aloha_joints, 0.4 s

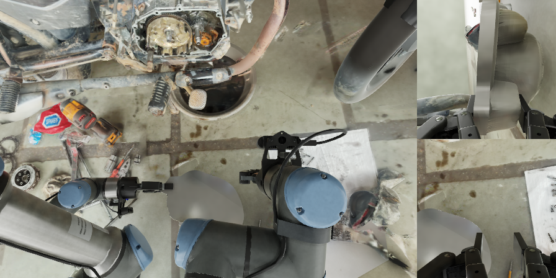R joints -86 -72 -130 -55 100 -6, 395 -224 301, 22 19 -96, 20 -97 -14, 36. L joints -35 -121 -146 -77 43 258, 323 58 96, 22 -95 -19, -4 19 -98, 44. Camera 290 -176 944, 26 16 -95, 21 -97 -10
[-0.606, -2.114, -2.542, -1.349, 0.756, 4.498, 0.51, -1.501, -1.252, -2.262, -0.958, 1.748, -0.108, 0.41]

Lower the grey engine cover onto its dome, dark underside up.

[-0.595, -2.200, -2.505, -1.402, 0.783, 4.725, 0.05, -1.501, -1.252, -2.262, -0.958, 1.748, -0.108, 0.40]
